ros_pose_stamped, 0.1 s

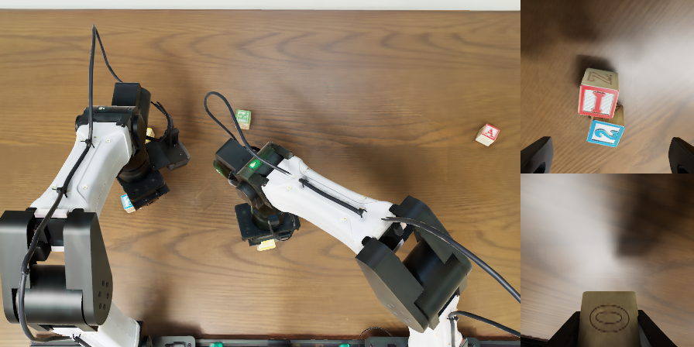R 208 27 61, -24 4 -97, 22 -97 -10, 30. L 304 263 78, -4 11 -99, -82 -57 -3, 70. Camera 38 36 920, 33 0 -95, 0 -100 0
right_pose: {position: {x: 0.2080, y: 0.0273, z: 0.0610}, orientation: {x: -0.986, y: -0.116, z: 0.116, w: 0.036}}
right_gripper: {position: 0.0302}
left_pose: {position: {x: 0.3044, y: 0.2633, z: 0.0784}, orientation: {x: -0.886, y: 0.459, z: 0.043, w: 0.040}}
left_gripper: {position: 0.0704}

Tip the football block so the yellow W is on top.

right_pose: {position: {x: 0.1971, y: 0.0543, z: 0.0615}, orientation: {x: -0.986, y: -0.062, z: 0.151, w: 0.022}}
right_gripper: {position: 0.0201}
left_pose: {position: {x: 0.3167, y: 0.2620, z: 0.0732}, orientation: {x: -0.860, y: 0.502, z: 0.082, w: 0.051}}
left_gripper: {position: 0.0698}
